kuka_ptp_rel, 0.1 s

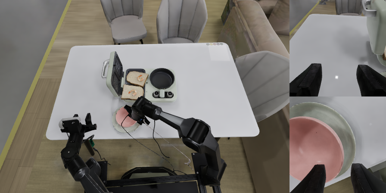R joints 58 117 -98 -2 63 91, 260 85 107, 12 16 -98, -55 -81 -20, 30. L joints 48 33 -17 -71 40 82, 226 334 218, 92 9 -37, 10 -100 -2, 43. Camera -84 15 957, 50 2 -87, 1 -100 -2

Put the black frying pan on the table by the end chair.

R: PTP_REL {A1 -0.06, A2 0.07, A3 -0.17, A4 0.02, A5 0.10, A6 -0.06}
R: GRIP(30.4)
L: GRIP(42.3)
